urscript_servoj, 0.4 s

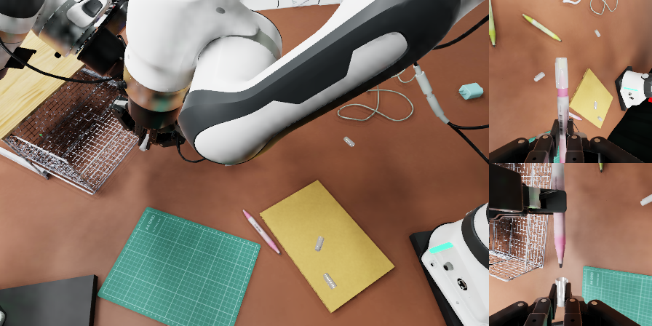R joints 62 9 7 -122 -7 155 100, 233 93 248, 17 37 -91, -38 -83 -41, 13. L joints -85 3 44 -131 -61 127 26, 330 58 247, -30 -64 -71, -30 -64 71, 12. Camera -133 -55 716, 53 -5 -85, -13 -99 -3
servoj([1.0876, 0.1484, 0.1247, -2.1352, -0.1224, 2.7128, 1.7429]) # right
rq_move(218) # right
servoj([-1.4910, 0.0456, 0.7712, -2.2798, -1.0575, 2.2137, 0.4486]) # left
rq_move(220) # left

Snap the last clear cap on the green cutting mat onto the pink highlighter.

servoj([1.0777, 0.1492, 0.1248, -2.1390, -0.1157, 2.7167, 1.7298]) # right
rq_move(255) # right
rq_move(254) # left
